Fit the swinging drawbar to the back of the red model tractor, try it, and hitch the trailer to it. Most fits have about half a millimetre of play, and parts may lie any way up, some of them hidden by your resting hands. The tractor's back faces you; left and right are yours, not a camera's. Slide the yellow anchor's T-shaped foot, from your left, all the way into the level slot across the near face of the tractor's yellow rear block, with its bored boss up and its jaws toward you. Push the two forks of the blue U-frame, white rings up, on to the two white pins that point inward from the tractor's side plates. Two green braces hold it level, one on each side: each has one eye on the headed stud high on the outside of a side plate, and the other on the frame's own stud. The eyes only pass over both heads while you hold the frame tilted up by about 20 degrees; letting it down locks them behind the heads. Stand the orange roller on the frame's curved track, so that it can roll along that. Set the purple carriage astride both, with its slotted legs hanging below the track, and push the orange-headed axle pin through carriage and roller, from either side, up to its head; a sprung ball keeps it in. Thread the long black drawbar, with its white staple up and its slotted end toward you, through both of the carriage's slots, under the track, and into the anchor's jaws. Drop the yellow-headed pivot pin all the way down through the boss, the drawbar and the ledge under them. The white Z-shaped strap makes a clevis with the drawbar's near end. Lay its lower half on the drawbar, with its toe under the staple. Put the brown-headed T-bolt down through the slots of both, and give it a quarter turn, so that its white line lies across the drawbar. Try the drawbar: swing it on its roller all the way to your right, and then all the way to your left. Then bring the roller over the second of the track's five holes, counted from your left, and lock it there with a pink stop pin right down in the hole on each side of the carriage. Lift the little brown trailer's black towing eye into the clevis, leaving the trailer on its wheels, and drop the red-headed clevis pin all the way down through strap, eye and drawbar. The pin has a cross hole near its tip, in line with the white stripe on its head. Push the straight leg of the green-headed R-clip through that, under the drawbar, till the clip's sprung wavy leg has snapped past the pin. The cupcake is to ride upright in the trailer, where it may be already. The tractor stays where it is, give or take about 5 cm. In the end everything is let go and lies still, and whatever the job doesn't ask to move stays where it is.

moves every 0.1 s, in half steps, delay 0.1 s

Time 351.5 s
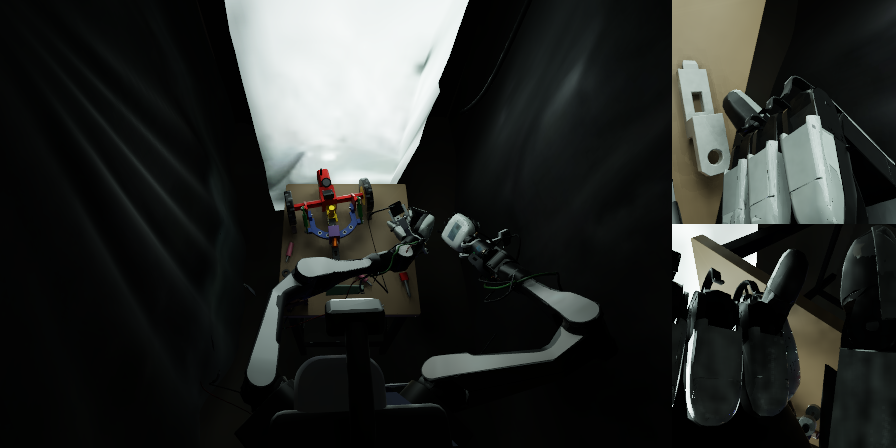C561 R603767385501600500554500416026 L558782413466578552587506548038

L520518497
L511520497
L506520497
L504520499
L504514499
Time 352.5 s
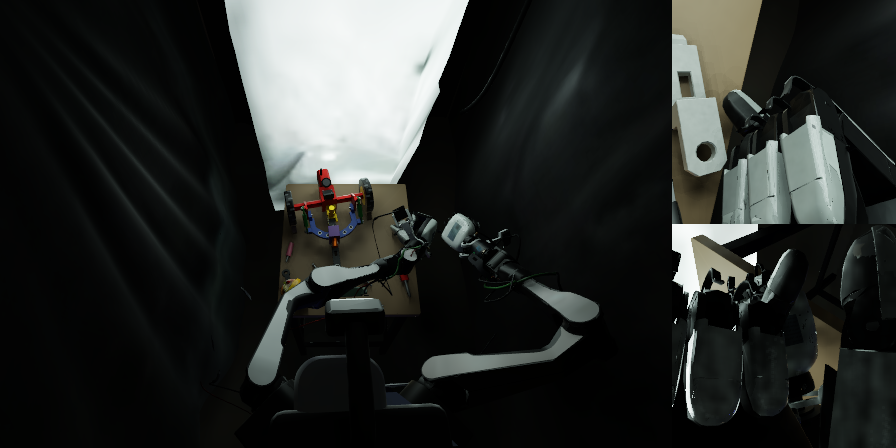C561 R603767385501600500554500416026 L560789413466578552588506548038

L501500499499500499464
L501500499499500499464
L501498501500500500478
L503498500500500500483
L500500500500500500483
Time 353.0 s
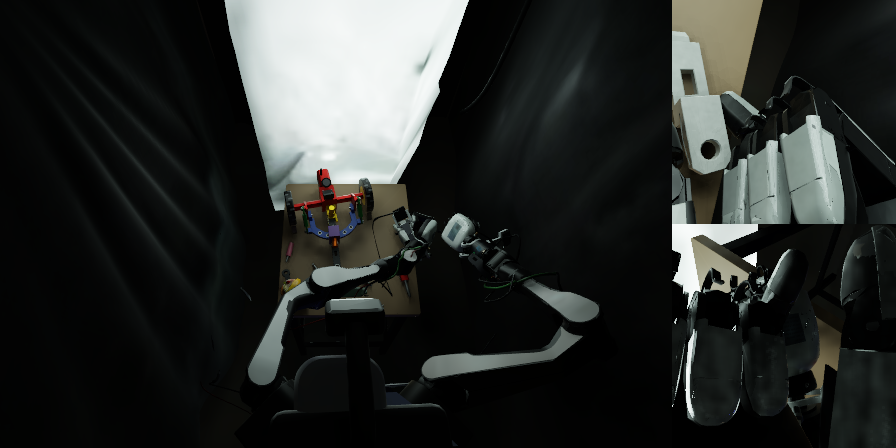C561 R603767385501600500554500416026 L561789413466578552588507548020

L500500500500500500483
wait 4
L496470501
L493442501
L475442486500504497490
L449454474501508496490
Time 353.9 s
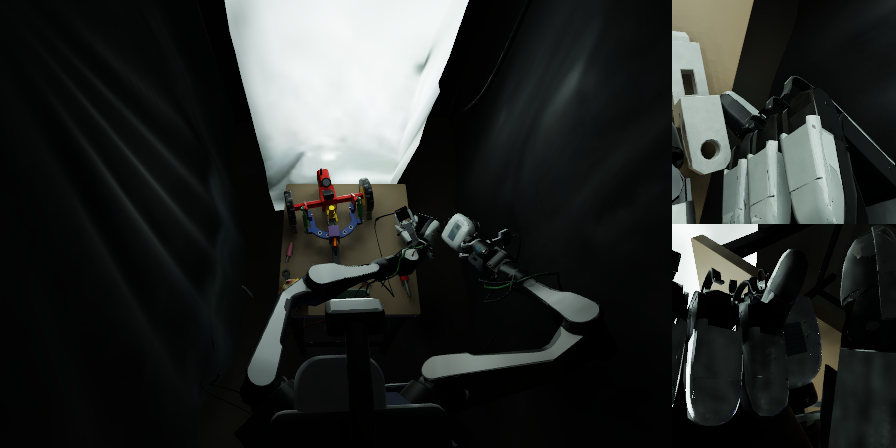C561 R603767385501600500554500416026 L562783410468580552589506545020

L441478480
L430492477500504500490
L427490468500508500490
L430490463500512500490
L427490462500510500490
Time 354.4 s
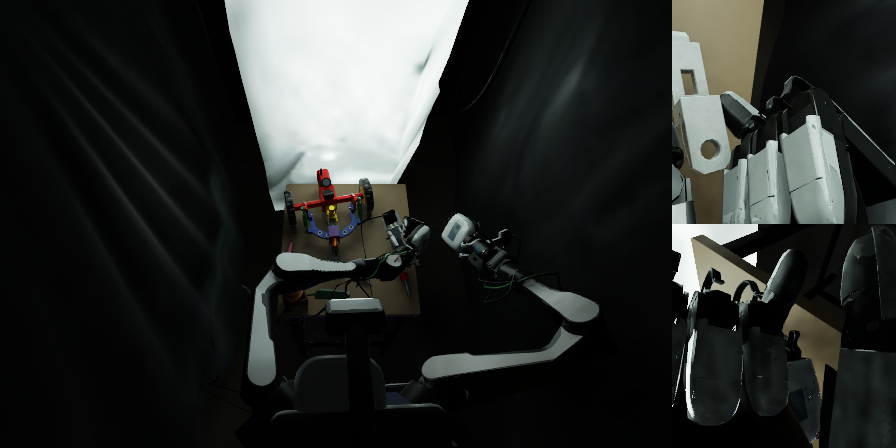C561 R603767385501600500554500416026 L550779401475581553593505537020

L423488461501510499490
L427488462501510499490
R473502510503494509508 L427490460500510500490
R446506519504488516508 L425490458500510500490
R438508522507484518507 L433490460501510499490
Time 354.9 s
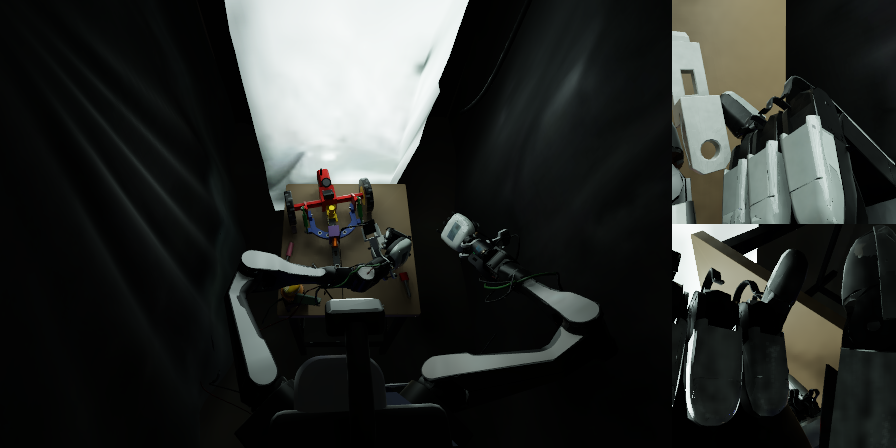C561 R600767386496600501556503417029 L536777390481581555596503529020

R433508523505484520513 L431490458500510500490
R436508523505484520512 L428490458500510500490
R442508523505486517510 L430490460500510500490
R439508523504486518514 L427488460500508503490
R436508523504484518512 L425488458500508503490
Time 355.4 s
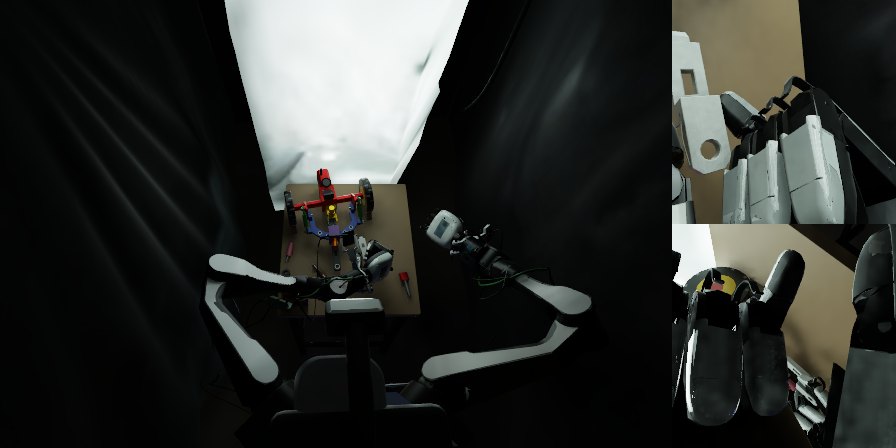C561 R584769391479598503565516426039 L522775378488582556598502519020

R438506525505484517510 L430488460500506503490
R433508526504484518514 L428490461501506507490
R426510528504482521513 L427492460500504508490
R439508523504484518510 L440494467499502507490
R438508522503484517514 L458506494
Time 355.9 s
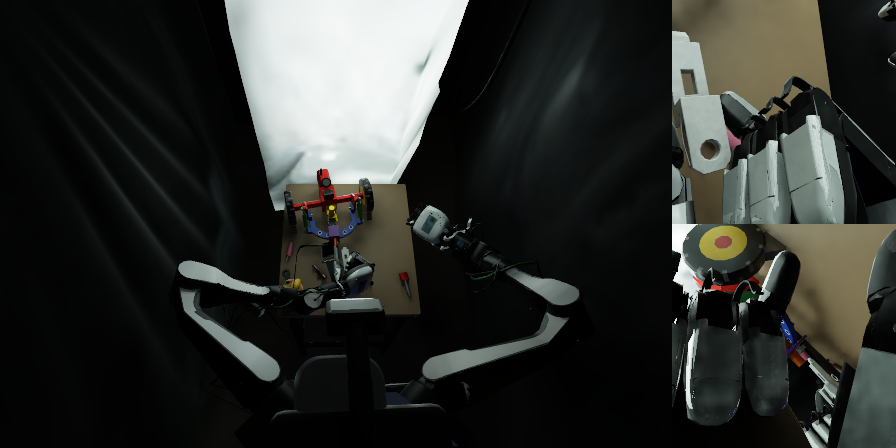C561 R572770396466594503570528434049 L509774369488582556599505514020

R440508522503484517512 L476514515
R440506522504484516510 L484520524
R460506514501490510507 L490514515501500504490
R466506511500492508512 L496506507
R469504511503492509512
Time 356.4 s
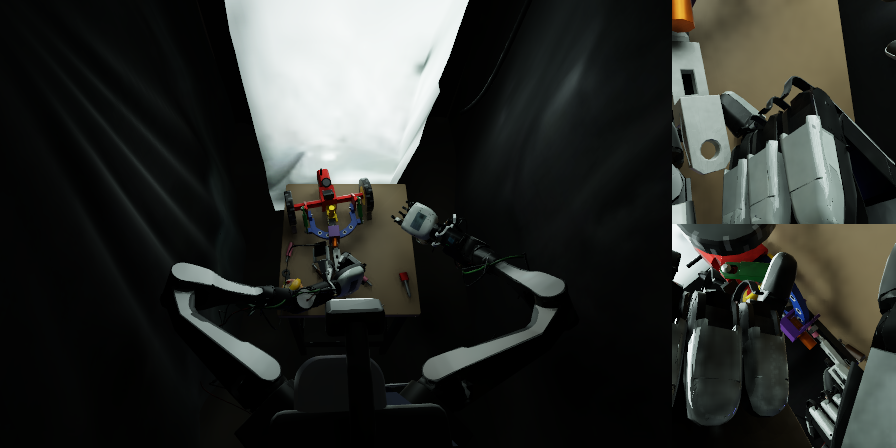C561 R562771400456590500573535441058 L505777372486582556599507515020

R472502514503492509510
R472504508501492507507
R477502508501494504505
R479502507501494504505
R480500508500494506500
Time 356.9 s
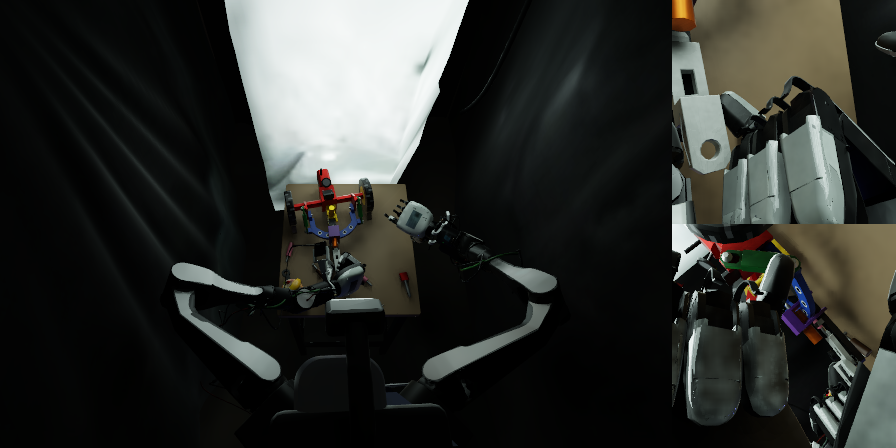C561 R557772402452588499574539446064 L505777372486582556599507515020

R480502508500496506500
R482500507501496504500
R486502503
R491500503
R496500501
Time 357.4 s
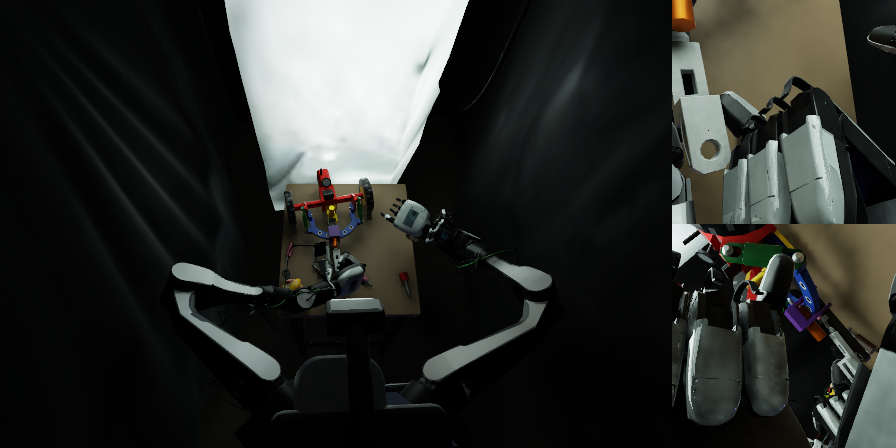C561 R554772403450587498574541448064 L505777372486582556599507515020

hold
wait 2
L497502506
L494504511501500499490
L493506513
L496504513
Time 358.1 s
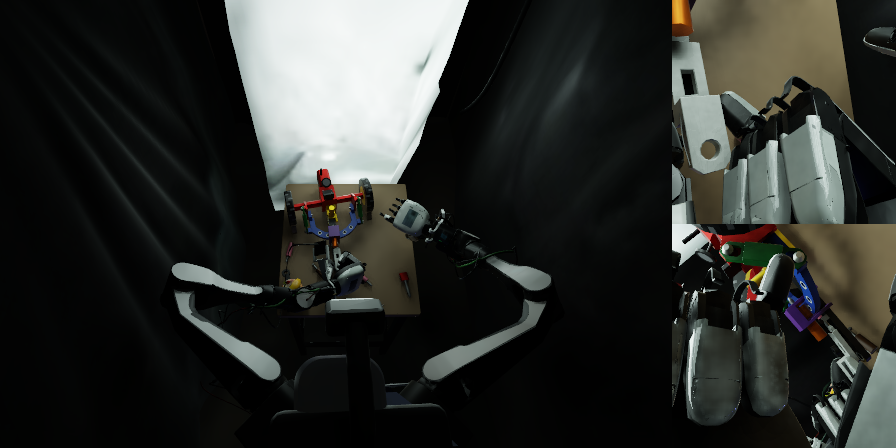C561 R554772403450587498574542448064 L505777374487581557599506514020

L500500514499500499490
L501500513
L500498514
L500500508
L499498507
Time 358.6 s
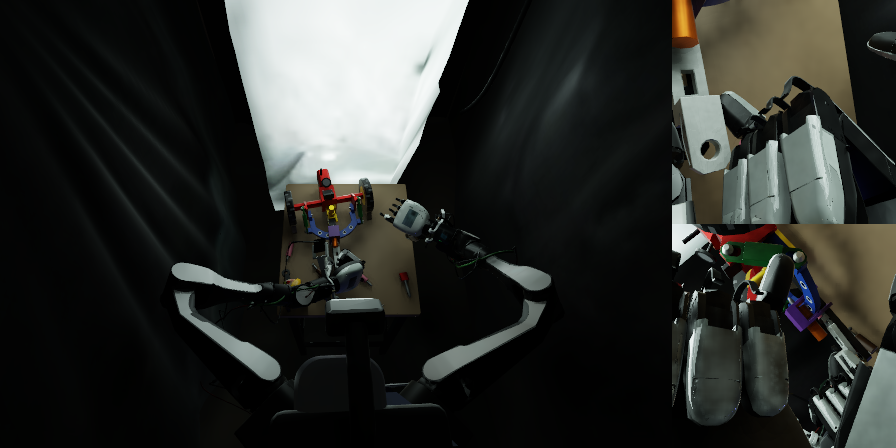C561 R554772403450587498574542448064 L505778375488582556599506513020

L497498506
L497498506
L497500506
L497500506
L497500506
L499500504
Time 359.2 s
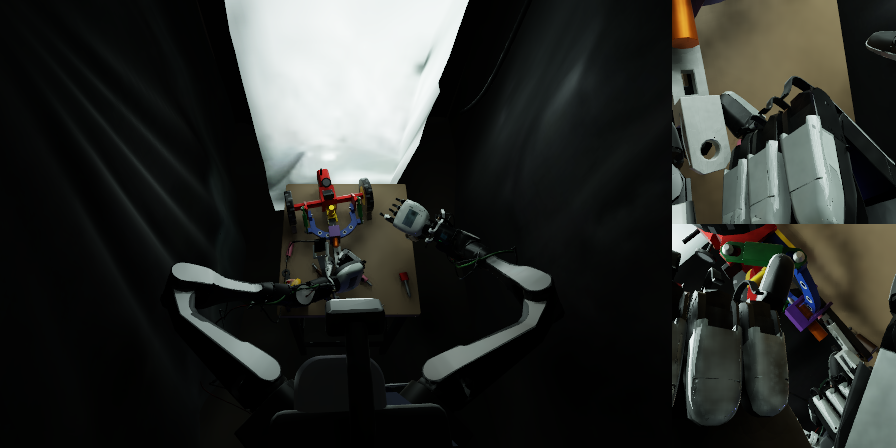C561 R554772403450587498574542448064 L506778375488582556599505513020

hold
hold
hold
L499498501503496500490
L501498501503492500490
L500500503504492501490
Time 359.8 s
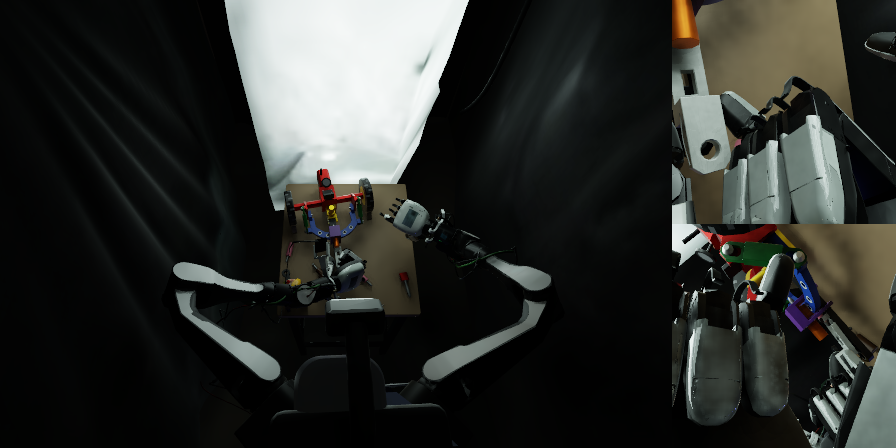C561 R554772403450587498574542448065 L506778375487582556599505515020

L497502506504492501490
L496502510507494501490
L494502511507496501490
L493502513508498503490
L490502513508496503490
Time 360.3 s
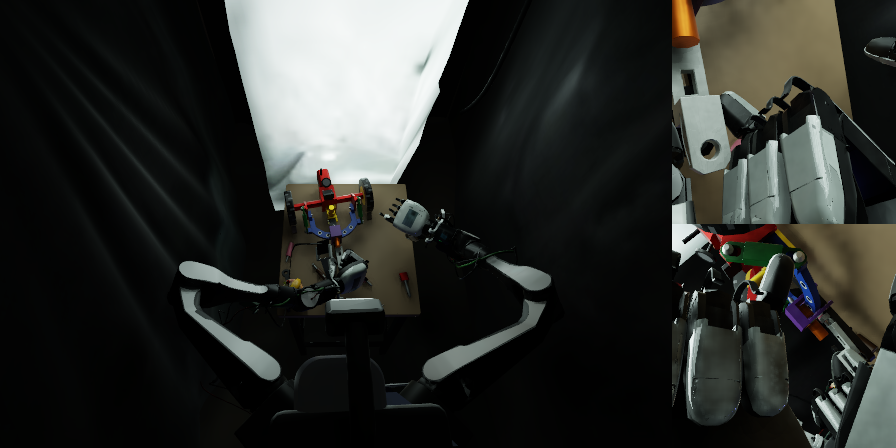C561 R554772403450587498574542448065 L508778376486580558599505516020

L487502513507496501490
L487500513504496501490
L486500514503496503490
L486500514503494503490
L486500514501494501490
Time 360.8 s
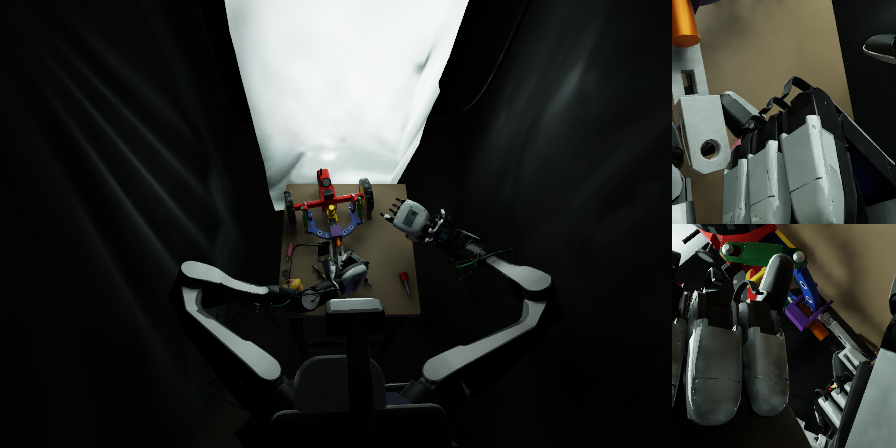C561 R554772403450587498574542448065 L508779376486579560599505516020

L486500511
L486500511
L486500511
L487498513
L487500513
L486500511
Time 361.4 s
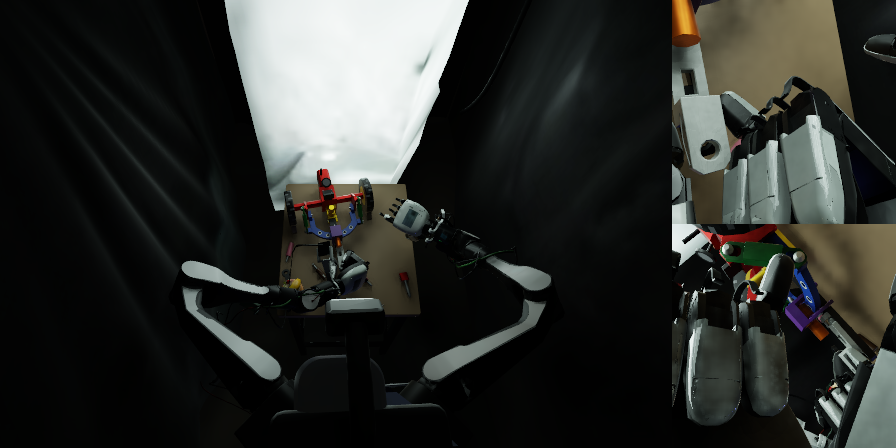C561 R554772403450587498574542448065 L508779376486579560599505516020

L486500511
L486500511
L491496508503494500490
L496494507500492500490
L496494504499492499490
L499494501499492499490
L500494500499492499490
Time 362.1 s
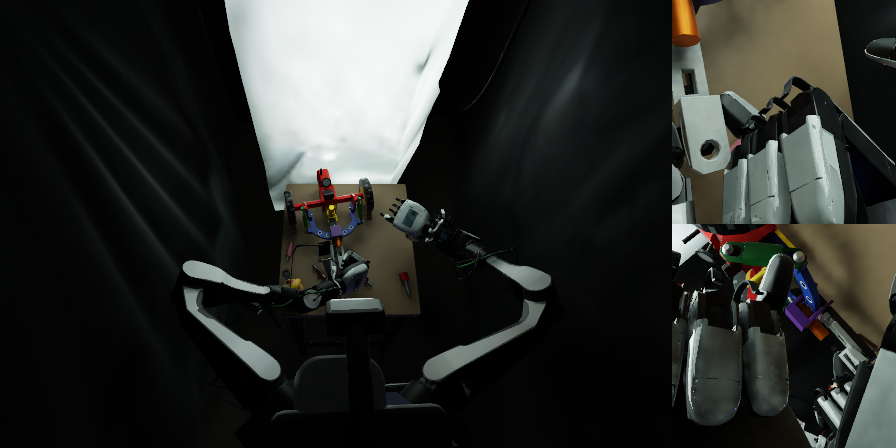C561 R554772403450587498574542448065 L508779376484580558598505519020

L503494497497492497490
L504494496497492497490
L504496496
L503496497
L503496497
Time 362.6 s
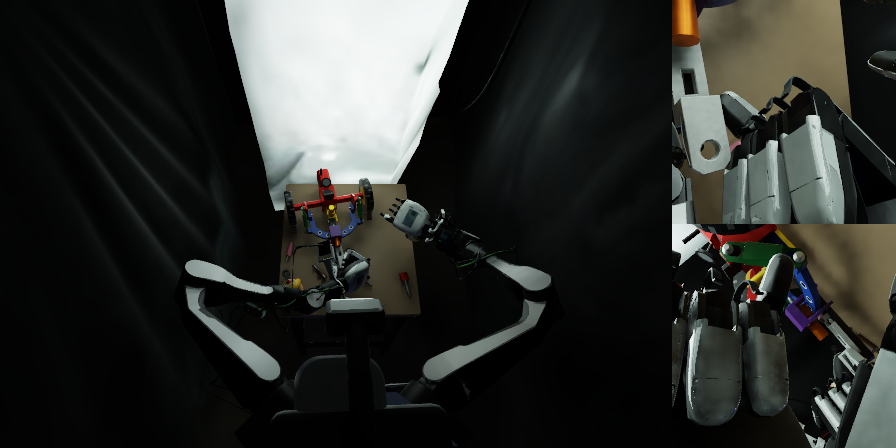C561 R554772403450587498574542448065 L508778376482581556597505524020

L503496497
L503496497
L503496497
L504496499
L504498499
L504498499
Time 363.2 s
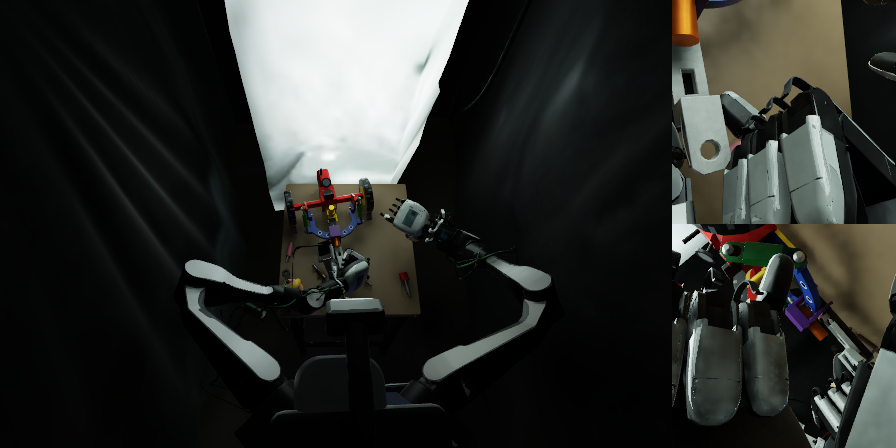C561 R554772403450587498574542448065 L508778375482581556597505525020

L504498499
L504498499
L504498499
L504498499
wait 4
L497502497500504500490
L493504496499508501490
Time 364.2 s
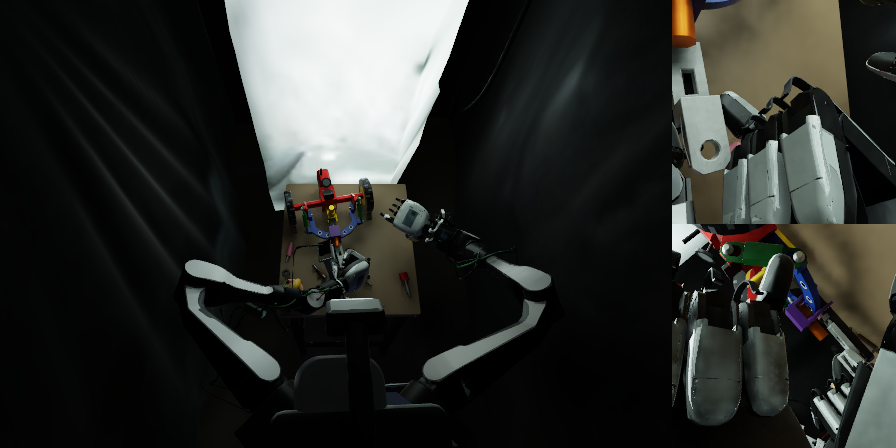C561 R554772403450587498574542448065 L508777376483581557597504523020

L487506498497508500490
L484506498497506500490
L487506498
L490506498
L493506499
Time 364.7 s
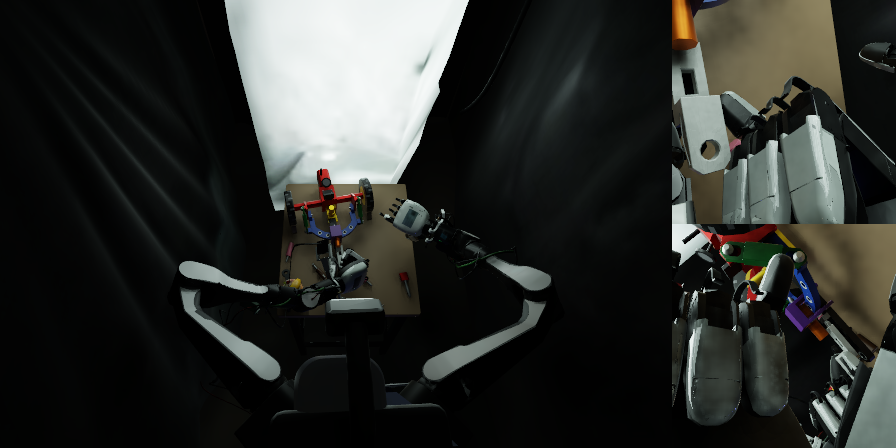C561 R554772403450587498574542448065 L508777375486581558598504518020

L493506499
L493506499
L494504500
L497504500
hold
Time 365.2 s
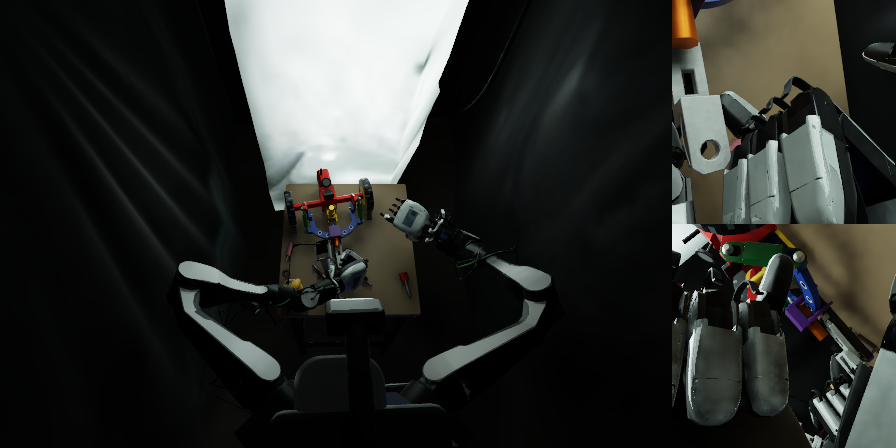C561 R554772403450587498574542448065 L507777375486581557598504519020

hold
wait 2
L497502503
L491504506500500503490
L493502507
L496498510
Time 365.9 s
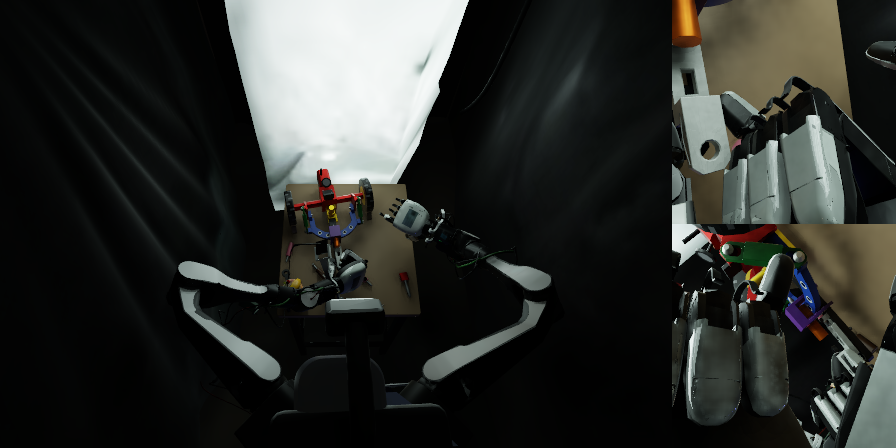C561 R554772403450587498574542448065 L507778375485581557598505518020

L496498510
L494500508
L493500507
L493498507
L494498508
L493500507
L493500507
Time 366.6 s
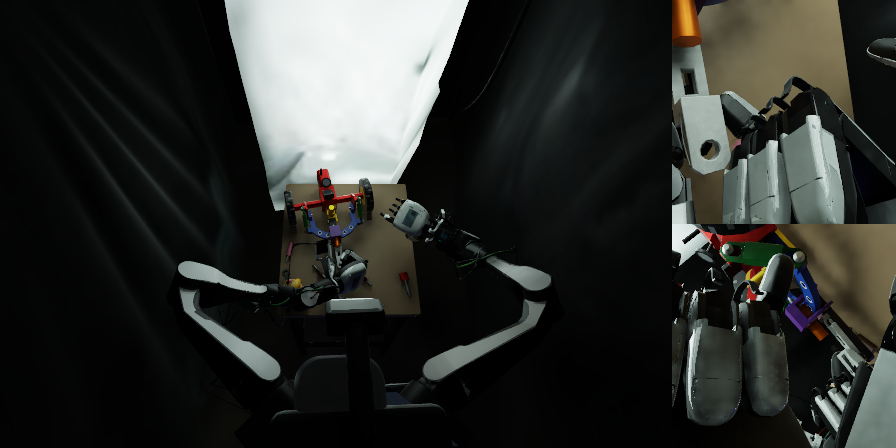C561 R554772403450587498574542448065 L507778375485581556598505518020

L493498507
L494498506
L494500506
L494500506
L494500506
L496500504
L494500506
L494498506
L494498506
L494500506
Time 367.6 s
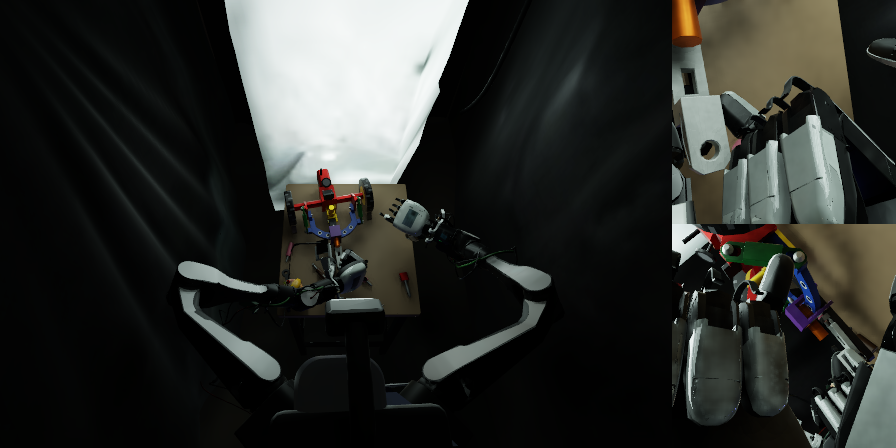C561 R554772403450587498574542448065 L507778375486581556598505518020

L496500504
L499498501501494499490
L501494499501492499490
L501494499501494499490
L500496500
L500496500
L500496500
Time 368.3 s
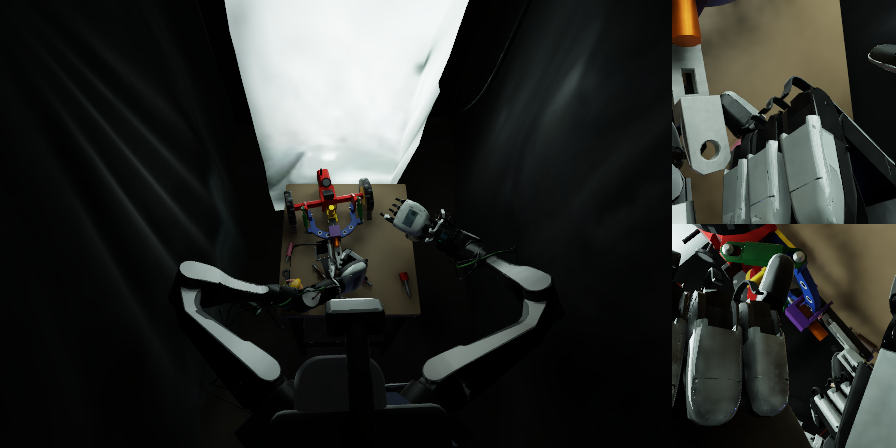C561 R554772403450587498574542448065 L507778375484582556598505521020

L500496500
L500496500
L500496500
hold
hold
hold
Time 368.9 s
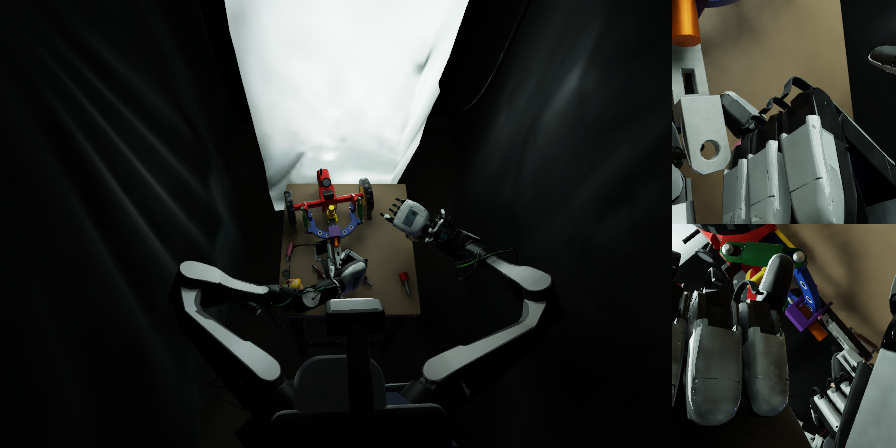C561 R554772403450587498574542448065 L506778375484582556598505521020

hold
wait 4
L501496499
L499494499501504501490
L496496499
L493500499500508500490
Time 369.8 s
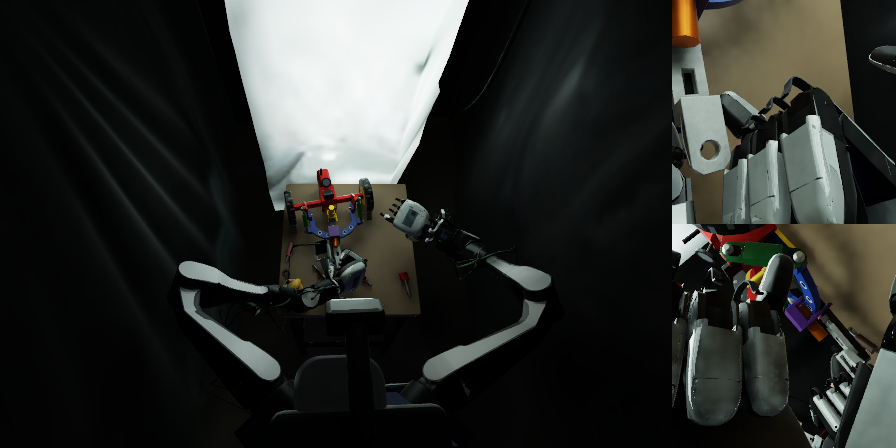C561 R554772403450587498574542448065 L505777376484581556598505520020

L492502500501508501490
L492506497500510503490
L500506494499508501490
L506506492497506500490
L511504489497506500490
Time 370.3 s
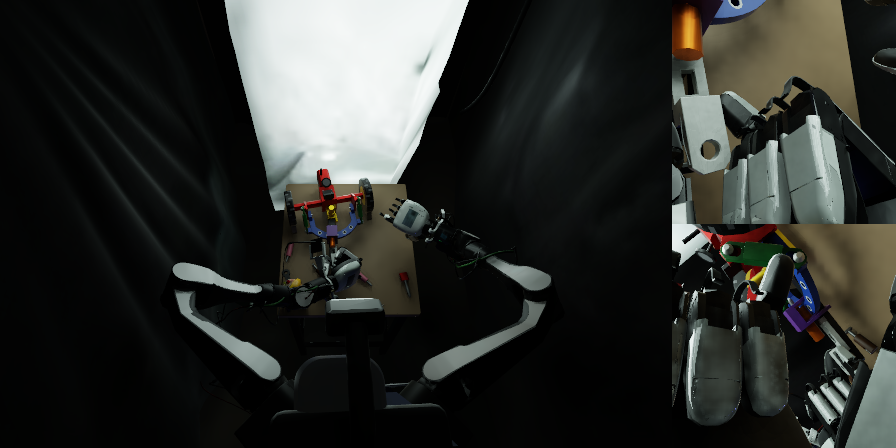C561 R554772403450587498574542448065 L503778377485580558598505518020

L510504487497506500490
L510504487
L511504489
L511504489
L510504490
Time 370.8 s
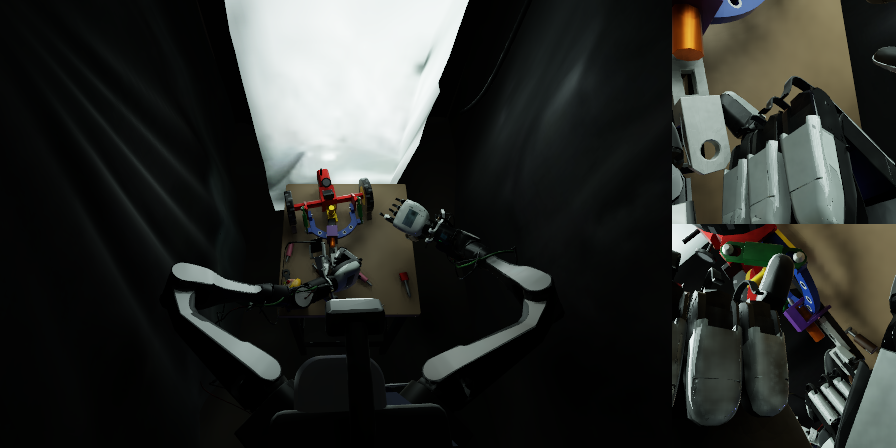C561 R554772403450587498574542448065 L503778377485580558598506517020

L509502492
L507502493
L504502496
hold
hold
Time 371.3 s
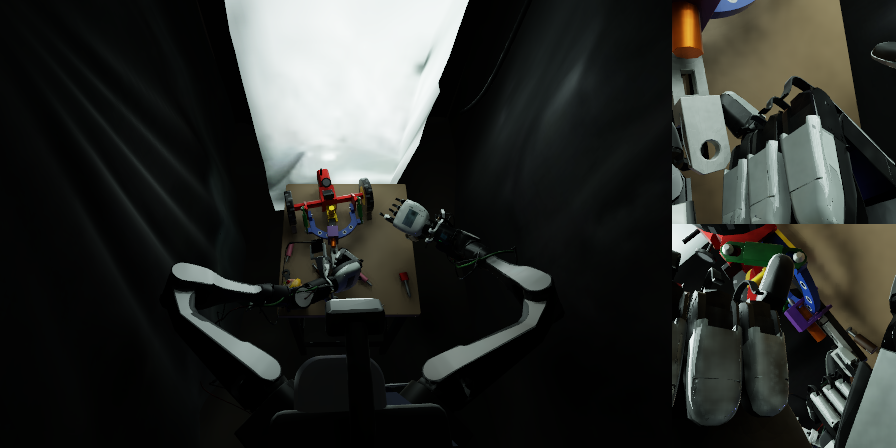C561 R554772403450587498574542448065 L503778376486580558599506516020

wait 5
L497500500
L497500500500504500490
L497502500503508500490
L493502501503508503490
L491502508
L493498513500500500490
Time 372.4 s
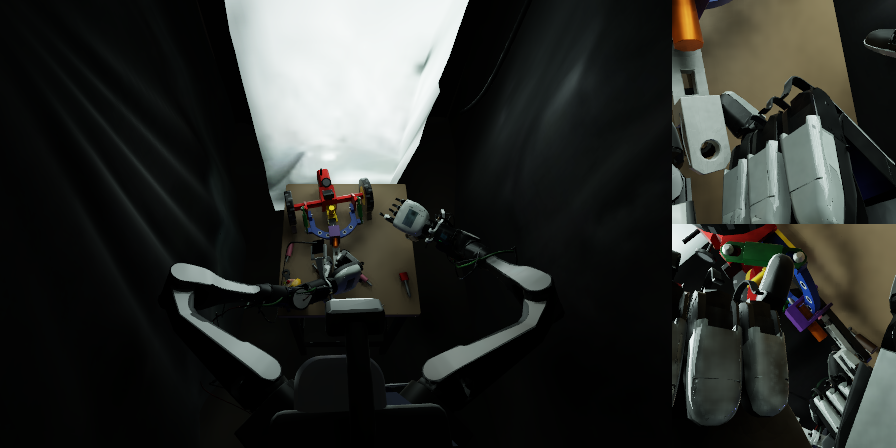C561 R554772403450587498574542448065 L504778376489580559599506511020

L496498510
L496498507
L496498507
L494498506
L496498504
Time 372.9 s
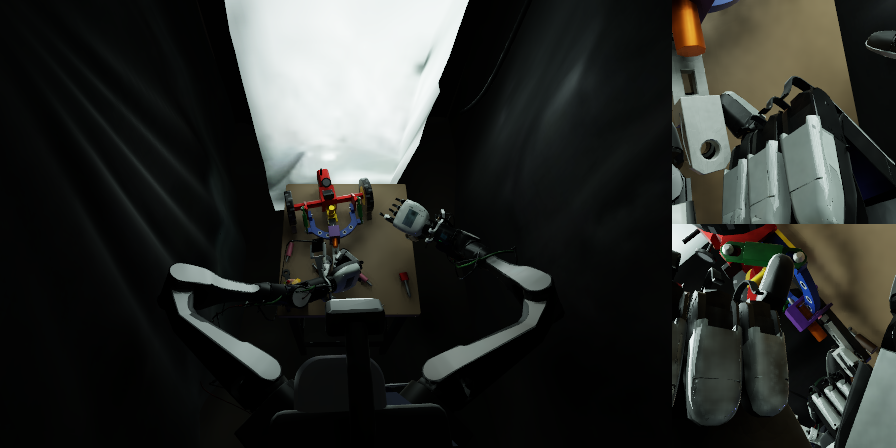C561 R554772403450587498574542448065 L504778376489580559599505511020

L496498504
hold
hold
hold
hold
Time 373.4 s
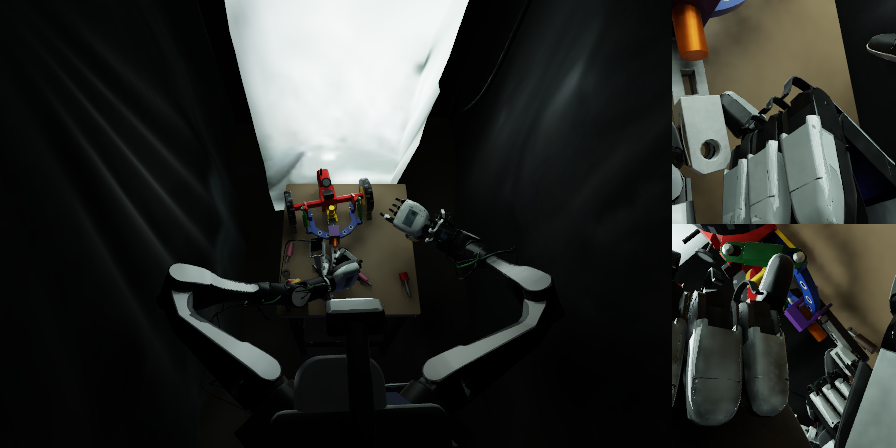C561 R554772403450587498574542448065 L503778377489580559599505511020

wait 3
L501504499503500500490
L501506499
L501506499
L503504497
L503504497
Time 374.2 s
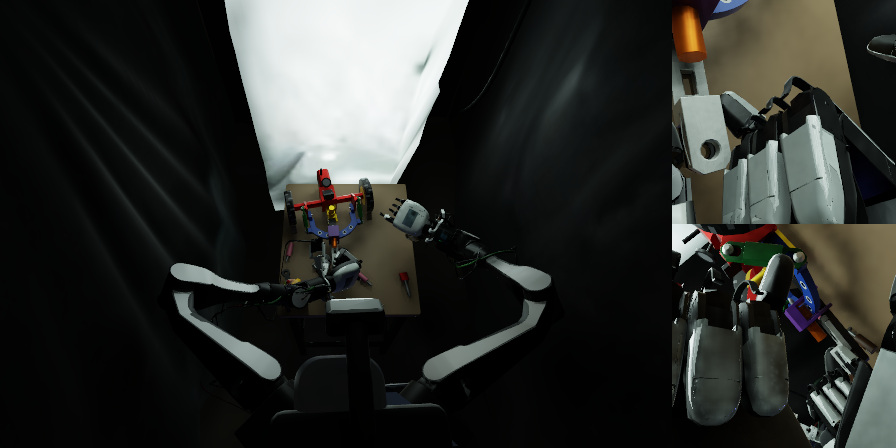C561 R554772403450587498574542448065 L503778377489579560599505512020

L503504497
hold
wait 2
L499500501501498499519
L497500500501498499519
L500500500500500500516
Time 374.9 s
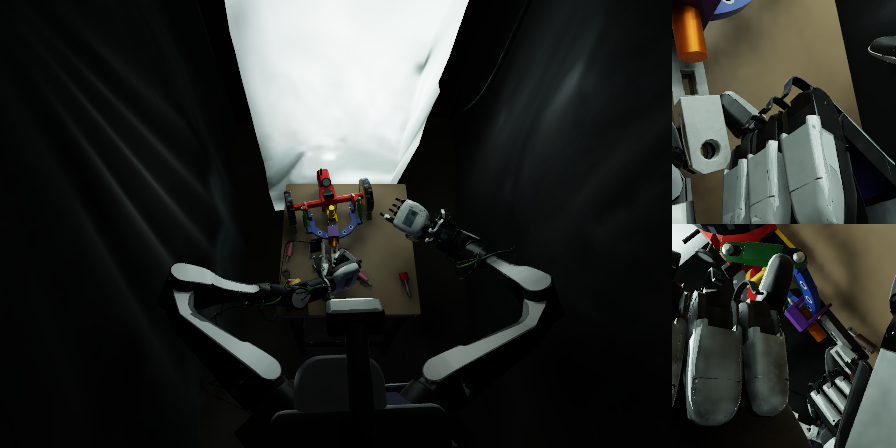C561 R554772403450587498574542448065 L503777378489578562599504513026

L501504496497500500509
L501504496497500500506
L500502497500500500505
L500502497500502500505
hold
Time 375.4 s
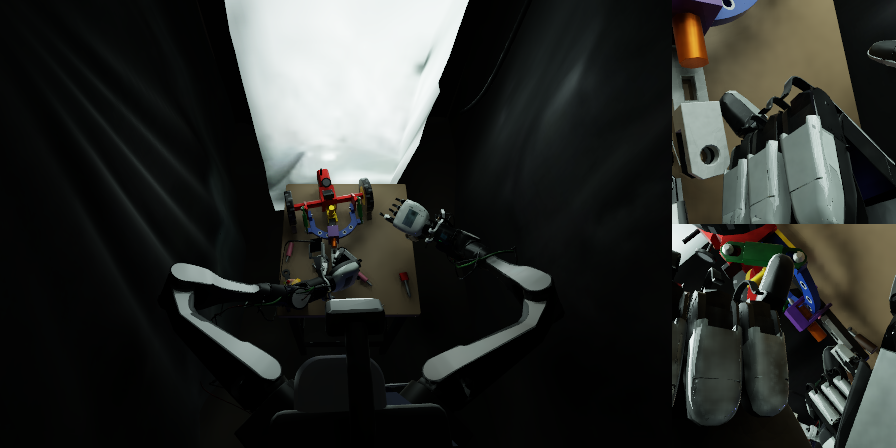C561 R554772403450587498574542448065 L503777378489578562599504512029

hold
hold
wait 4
L500508500
L500516500
L499520501
